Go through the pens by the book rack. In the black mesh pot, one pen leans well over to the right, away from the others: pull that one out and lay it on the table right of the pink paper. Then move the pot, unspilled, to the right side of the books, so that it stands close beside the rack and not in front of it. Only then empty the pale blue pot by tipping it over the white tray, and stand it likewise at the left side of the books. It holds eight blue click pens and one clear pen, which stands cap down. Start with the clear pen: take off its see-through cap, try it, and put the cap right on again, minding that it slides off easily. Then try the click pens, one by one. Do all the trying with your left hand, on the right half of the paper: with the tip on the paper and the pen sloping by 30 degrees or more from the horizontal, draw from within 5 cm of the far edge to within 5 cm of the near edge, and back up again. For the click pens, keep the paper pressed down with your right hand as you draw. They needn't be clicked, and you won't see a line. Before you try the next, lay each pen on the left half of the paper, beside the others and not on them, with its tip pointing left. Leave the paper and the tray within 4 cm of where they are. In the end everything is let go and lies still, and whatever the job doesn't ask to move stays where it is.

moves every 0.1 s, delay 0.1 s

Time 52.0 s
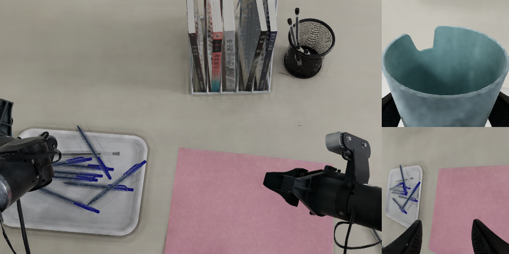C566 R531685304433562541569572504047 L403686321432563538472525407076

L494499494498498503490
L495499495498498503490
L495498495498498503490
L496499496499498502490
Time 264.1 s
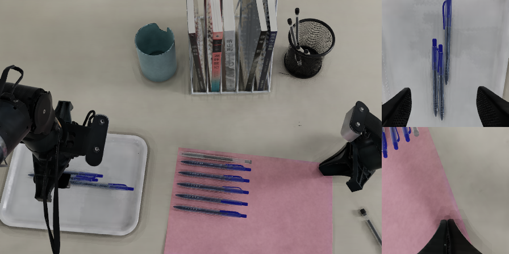C566 R559716318430571495541545580000 L442695314500600500489500401062

R502505499 L487493500
R503504499 L488493500
R502504499 L489493499499500502500
R502505499 L489493500
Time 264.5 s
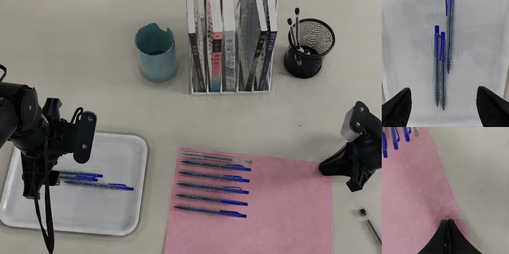C566 R559716318430571495541545580000 L439695315500600501490501401062

R503505499 L489492501
R503505499 L490492501501500501500
R502504499 L492493501
R502504499 L495494500
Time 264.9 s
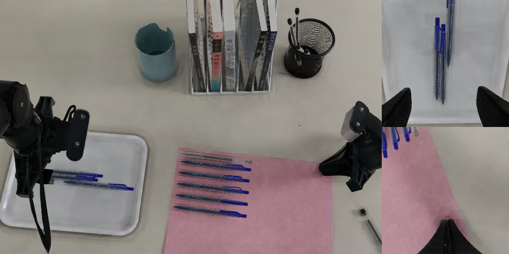C566 R559716318430571495541545580000 L436694316500600501491501400062

R503505499 L497495499
R503505499 L497495499
R503505499 L497495499
R502505499 L497495499
R502505499 L498496499
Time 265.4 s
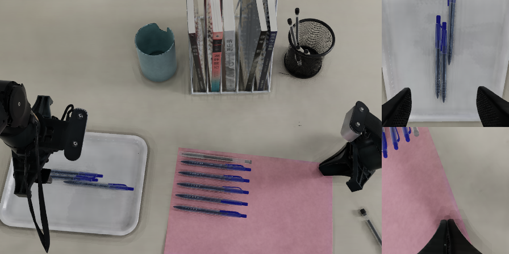C566 R559716318430571495541545580000 L436693316500600501491501400062

R503504499 L498497500
R502504499 L499498500
R502505499
R503505499
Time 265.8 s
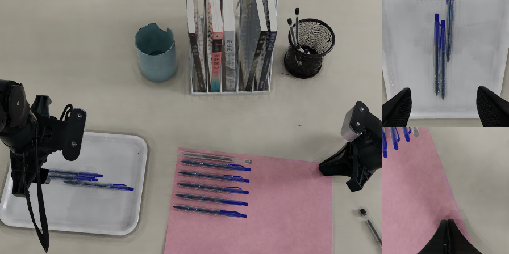C566 R559716318430571495541545580000 L435693315500600501490501400062

R503505499
R502504499
R502505499 L495505503500500500494
R503505499 L490510505500500500494
R503505499 L479518508500501500472
R502504499 L472526509500502500474
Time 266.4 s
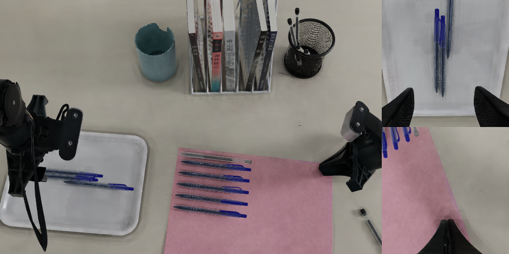C566 R559716318430571495541545580000 L433693316500600501491501400051

R502505499 L475525508500502500488
R503505499 L474527507500502500476
R503505499 L473529508500501500477
R502504499 L476528507500501500489
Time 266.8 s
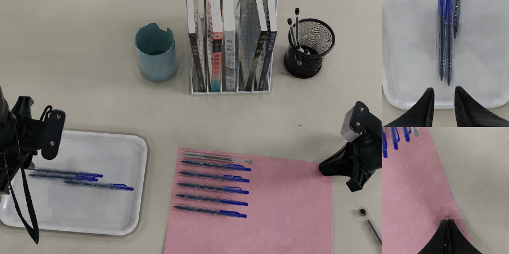C566 R559716318430571495541545580000 L424700319499600501489501401015

R502504499 L482532505500501499491
R503505499 L486537503500501499492
R503505499 L492536502
R503505499 L498531501
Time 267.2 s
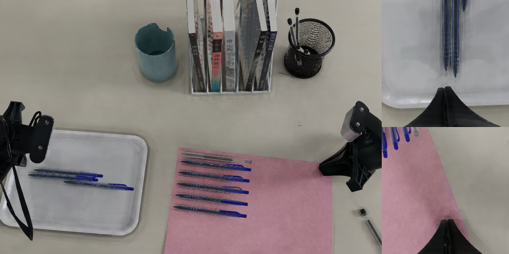C566 R559716318430571495541545580000 L417709321499600501487501401000

R503505499 L504520500
R502504499 L507513499
R502505499 L512508498
R503505499 L517506497
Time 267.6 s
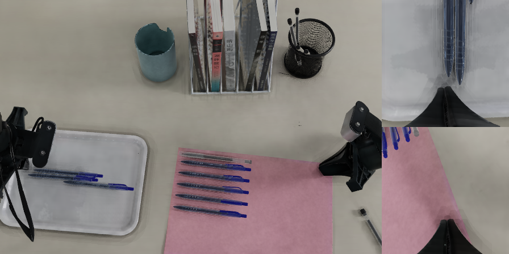C566 R559716318430571495541545580000 L416714321499600501487501401000

R503504499 L522505497
R502504499 L524505497
R502505499 L525504497
R503505499 L525504496
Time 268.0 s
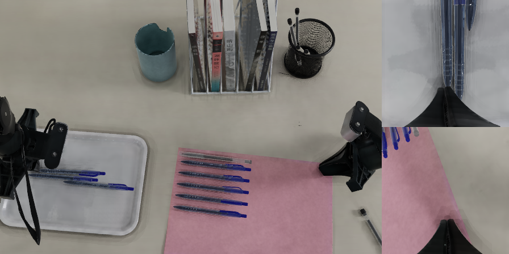C566 R559716318430571495541545580000 L422715320499600500486500401000

R503505499 L525503496
R502504499 L525504496
R502504499 L522504496
R503505499 L520504495
